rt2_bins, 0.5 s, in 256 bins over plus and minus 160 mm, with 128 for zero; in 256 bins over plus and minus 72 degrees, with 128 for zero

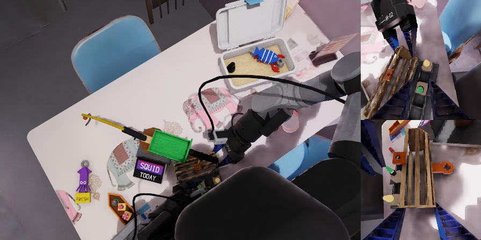R 181 -147 30, -11 76 -64, 86 -25 -44, 52. L 131 -56 79, 5 -79 -60, -99 3 -13, 33. Camera 174 7 1014, 20 -13 -97, -55 -83 0

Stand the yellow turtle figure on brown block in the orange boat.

0 128 128 128 128 128 128 155 122 112 115 136 129 118 172
